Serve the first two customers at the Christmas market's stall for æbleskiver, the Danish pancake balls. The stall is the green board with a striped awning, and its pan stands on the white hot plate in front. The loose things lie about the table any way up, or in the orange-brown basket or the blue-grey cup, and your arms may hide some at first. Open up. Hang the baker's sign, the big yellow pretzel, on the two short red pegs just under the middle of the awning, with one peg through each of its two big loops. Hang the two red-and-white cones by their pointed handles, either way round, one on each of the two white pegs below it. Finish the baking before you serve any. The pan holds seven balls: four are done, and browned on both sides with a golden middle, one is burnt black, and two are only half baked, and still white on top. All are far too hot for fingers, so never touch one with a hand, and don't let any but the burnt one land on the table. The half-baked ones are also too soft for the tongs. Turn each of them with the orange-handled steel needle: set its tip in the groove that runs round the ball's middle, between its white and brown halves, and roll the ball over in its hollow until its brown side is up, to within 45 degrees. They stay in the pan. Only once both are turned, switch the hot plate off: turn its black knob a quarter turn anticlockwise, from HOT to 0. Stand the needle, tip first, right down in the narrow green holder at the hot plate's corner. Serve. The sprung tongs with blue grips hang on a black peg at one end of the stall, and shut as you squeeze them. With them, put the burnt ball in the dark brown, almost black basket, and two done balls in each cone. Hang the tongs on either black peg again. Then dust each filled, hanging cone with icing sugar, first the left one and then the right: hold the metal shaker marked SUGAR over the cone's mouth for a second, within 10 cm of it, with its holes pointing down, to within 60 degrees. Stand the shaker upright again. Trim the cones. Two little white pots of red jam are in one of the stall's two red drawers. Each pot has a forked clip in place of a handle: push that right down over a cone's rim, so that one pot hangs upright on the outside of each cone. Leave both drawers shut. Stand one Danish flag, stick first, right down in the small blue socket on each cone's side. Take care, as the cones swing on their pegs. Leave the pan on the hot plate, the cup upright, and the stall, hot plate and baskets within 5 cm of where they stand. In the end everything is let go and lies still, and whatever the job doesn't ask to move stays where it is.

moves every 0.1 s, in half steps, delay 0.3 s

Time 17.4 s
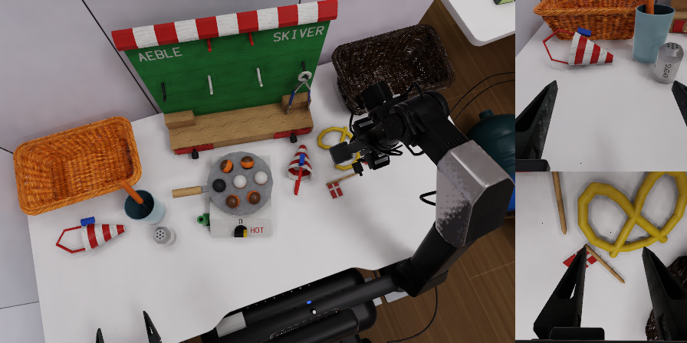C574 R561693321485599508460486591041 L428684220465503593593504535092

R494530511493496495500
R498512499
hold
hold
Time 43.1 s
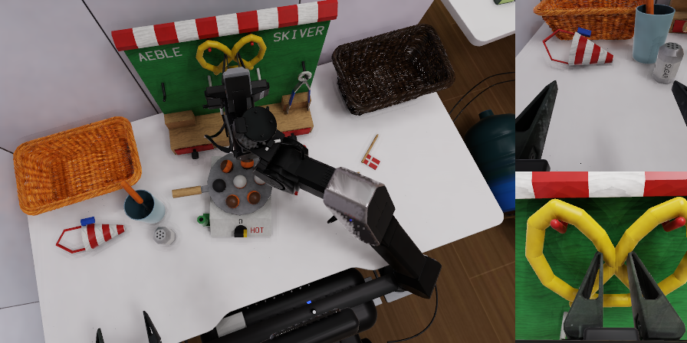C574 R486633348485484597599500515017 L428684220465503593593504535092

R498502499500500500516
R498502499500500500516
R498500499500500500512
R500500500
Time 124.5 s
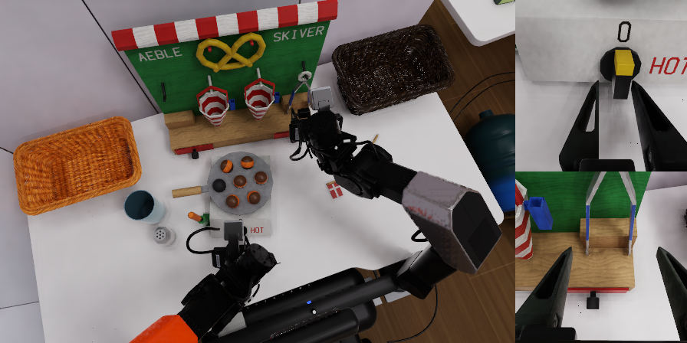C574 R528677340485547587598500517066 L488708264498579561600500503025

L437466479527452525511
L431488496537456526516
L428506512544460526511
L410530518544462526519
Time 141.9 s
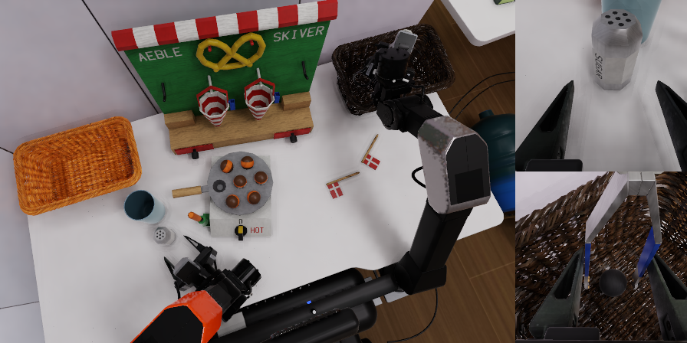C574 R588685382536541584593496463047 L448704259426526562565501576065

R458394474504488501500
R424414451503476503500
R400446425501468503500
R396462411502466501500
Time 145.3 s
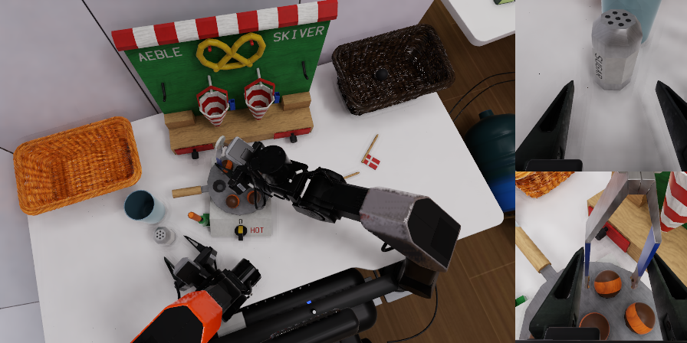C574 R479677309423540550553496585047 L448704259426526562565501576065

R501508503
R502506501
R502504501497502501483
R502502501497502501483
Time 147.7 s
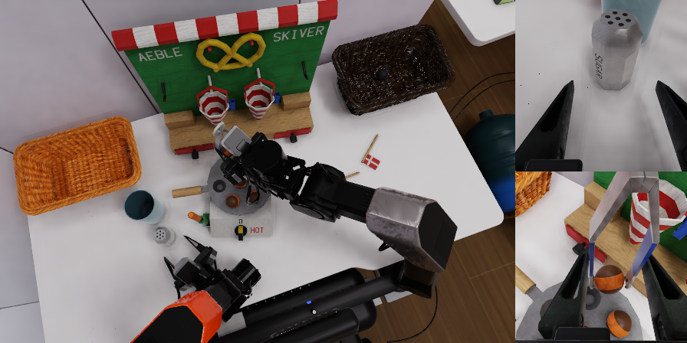C574 R480664316434536566567488573039 L448704259426526562565501576065

R490466526526540533490
R486500514518530526490
R483528506512520519490
R487530502505510508490
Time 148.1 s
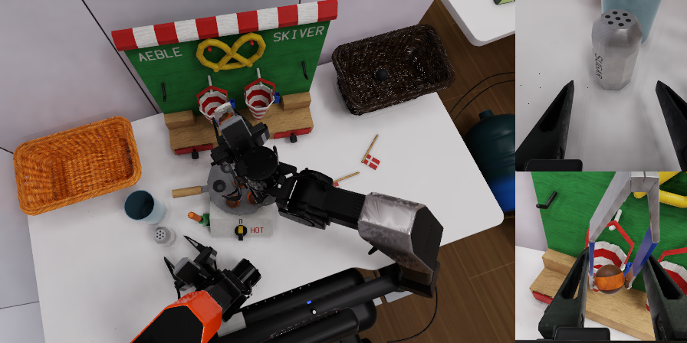C574 R481648323456509590589490544039 L448704259426526562565501576065

R490522498
R496510501
hold
hold
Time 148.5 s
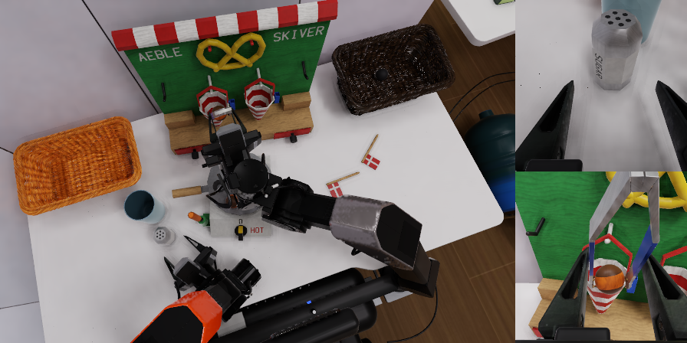C574 R480649325468497595595498532039 L448704259426526562565501576065

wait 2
R491504518
R484510539
R480520550499502497490
R479534552498502495490
R483530530
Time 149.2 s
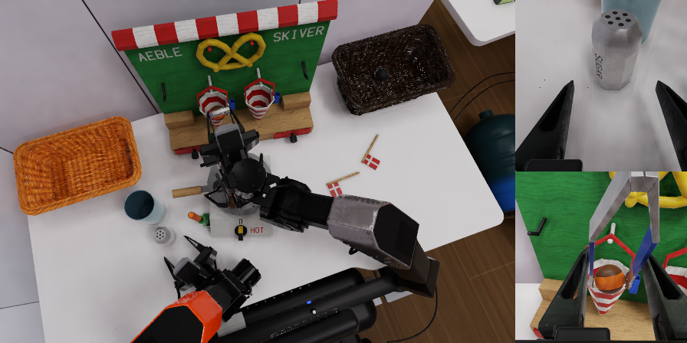C574 R479650325468497595595498532039 L448704259426526562565501576065

R489532517
R491532514
R494530511
R498532512
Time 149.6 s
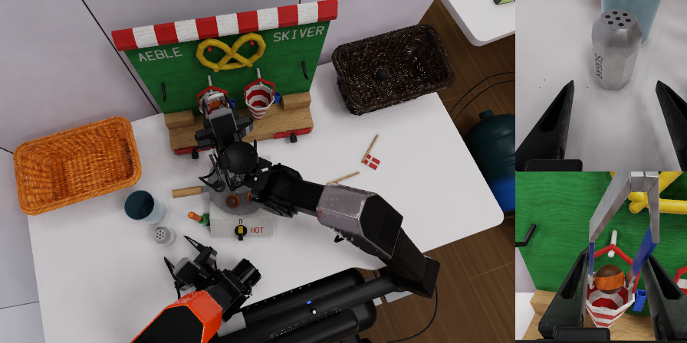C574 R475653334469498595595498531039 L448704259426526562565501576065

R497526508
R498522506
R498520506
R498520506
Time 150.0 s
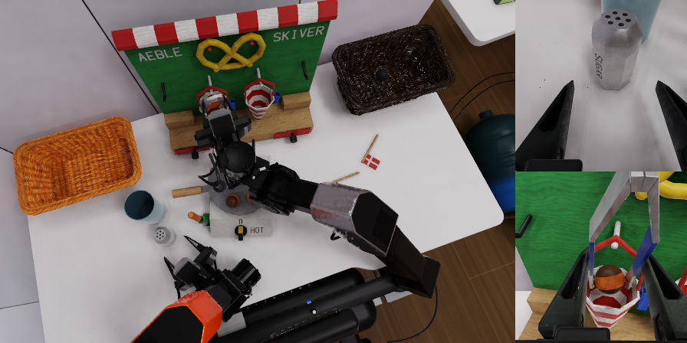C574 R475657336469498595595498531039 L448704259426526562565501576065

R498520506
R499516504498500499514
R499512502498500499506
R501506503
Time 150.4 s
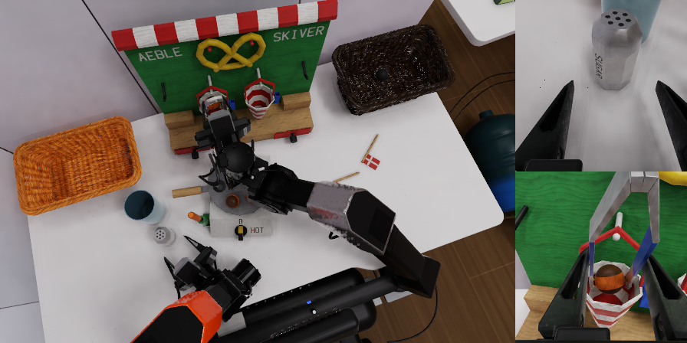C574 R474659336468498595595498531039 L448704259426526562565501576065

R501502503
hold
hold
hold
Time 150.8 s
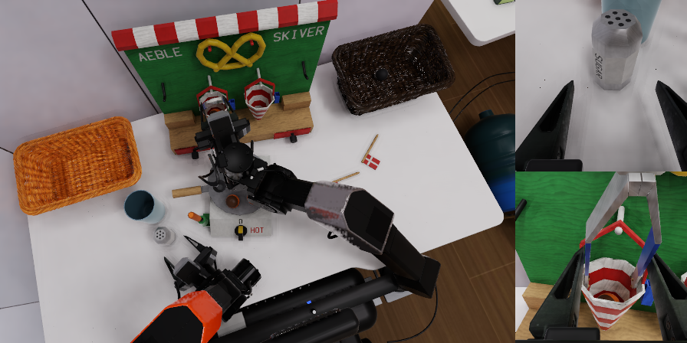C574 R474661337468498595595498531047 L448704259426526562565501576065

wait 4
R502482494
R504462489
R511448470
R517436453
R530468428490496498500
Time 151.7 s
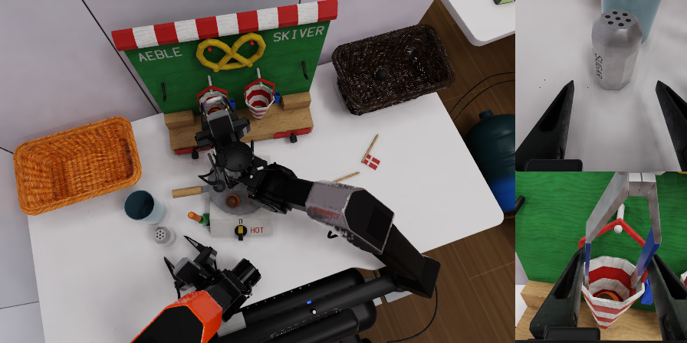C574 R474661337468500595595496532047 L448704259426526562565501576065

R547502419481492495500
R566540424464486483500
R578562431451480478500
R571546445460484481500
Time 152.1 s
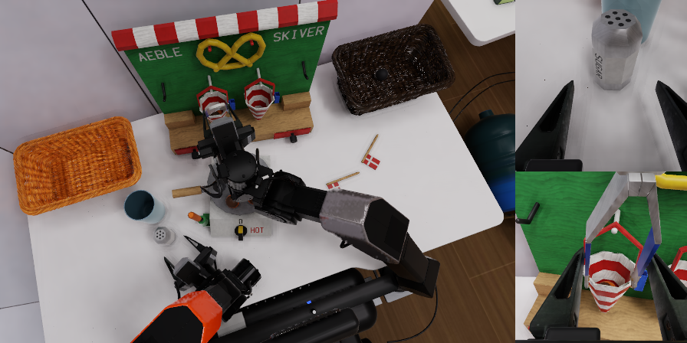C574 R477657327467505594594497533047 L448704259426526562565501576065

R560526458471488487500
R532506476487494495500
R515496493
R503494499
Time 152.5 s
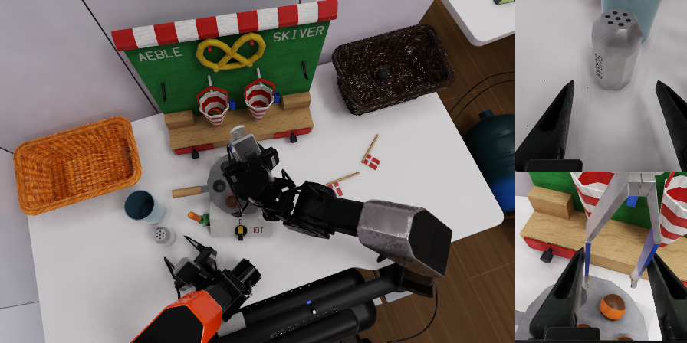C574 R488670316460535585590495544047 L448704259426526562565501576065

hold
hold
R499520497499498497500
R499542497
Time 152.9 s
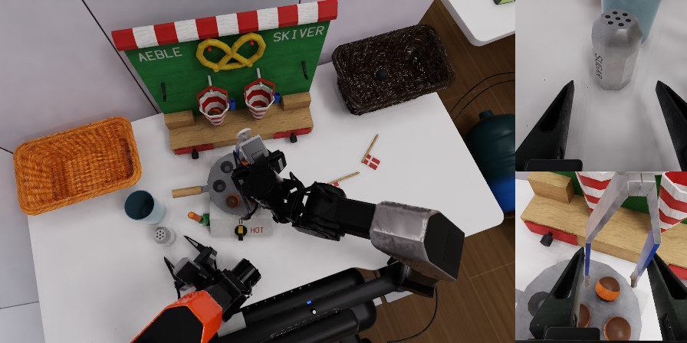C574 R492671313458541581588496547047 L448704259426526562565501576065

R498536499
R500530500
R500530500
R502534501499498497500
R500528500
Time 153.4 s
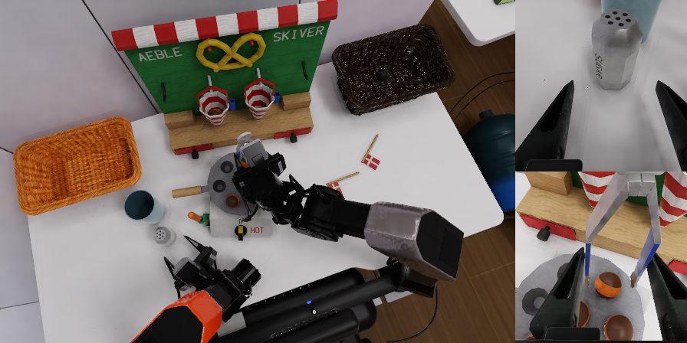C574 R492675312458541581588496547047 L448704259426526562565501576065

R501520503
R500514500
R500510500
R500506500
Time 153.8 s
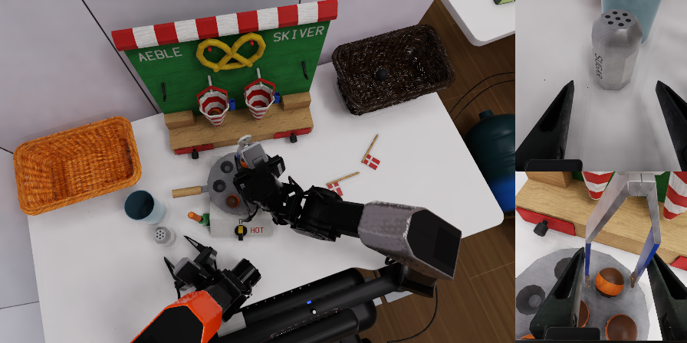C574 R492679312458541581588497548047 L448704259426526562565501576065

R500502500501500498483
R500502500501500498483
R500502500501500498490
R498502499500498500492
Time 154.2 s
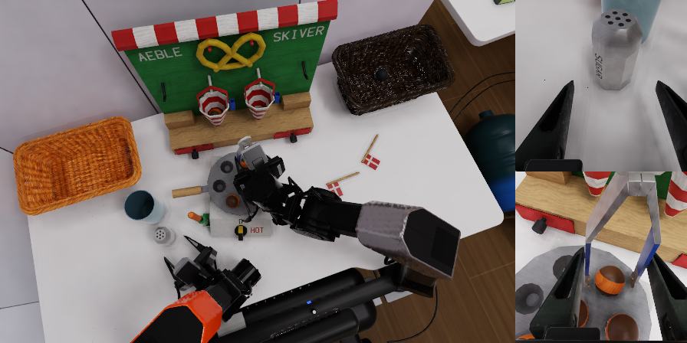C574 R492681312458542581588496548043 L448704259426526562565501576065

R498498499500498500492
R500494500501500498492
R500482500
R498470499
R498476499
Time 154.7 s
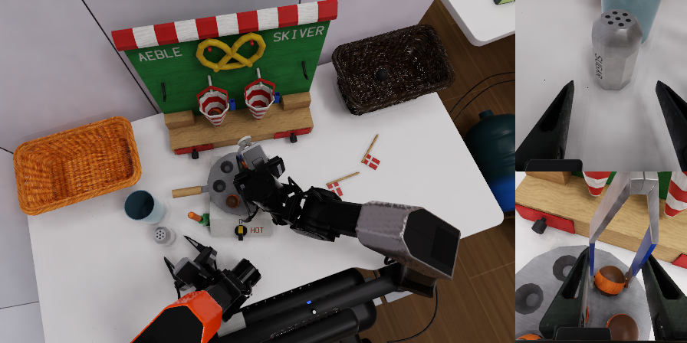C574 R492681312458542581588496548038 L448704259426526562565501576065

R498486499
R500496500
hold
hold
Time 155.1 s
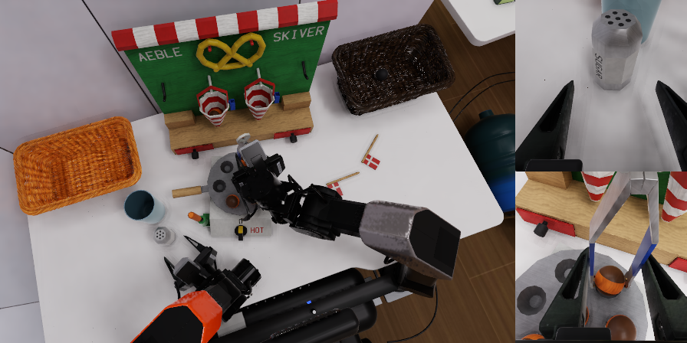C574 R491678313458542580588496548038 L448704259426526562565501576065

R497464501504502499490
R492428504507504498490
R470398517522508504490
R451390525534512506490
R438414537539510516490
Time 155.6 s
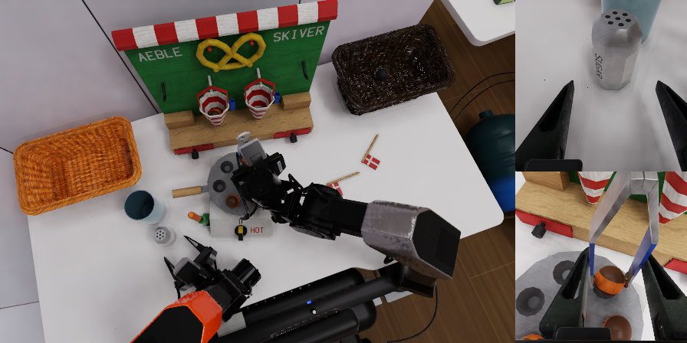C574 R492675313460542581588494546038 L448704259426526562565501576065

R429440549540508525490
R454480545532508522490
R477506540524508517490
R494518523511504506490
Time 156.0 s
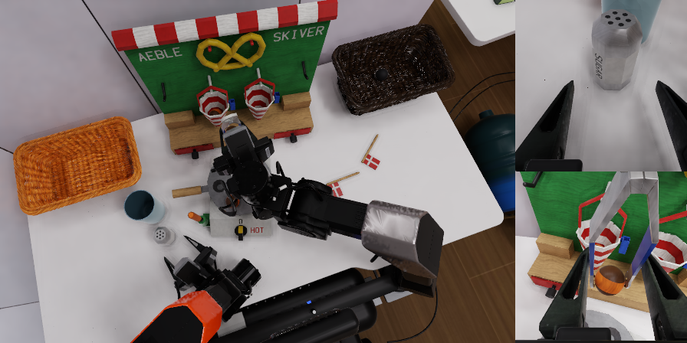C574 R483651319463516592592493538038 L448704259426526562565501576065

R497516508
R500506500
hold
hold
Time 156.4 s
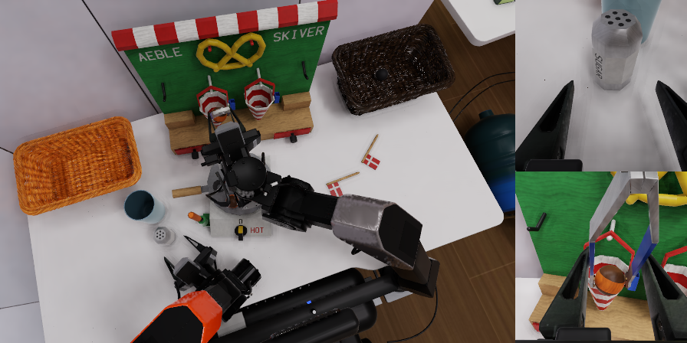C574 R479650325466500594594497534038 L448704259426526562565501576065

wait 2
R490502522
R482508544500502500490
R480520555
R479536546
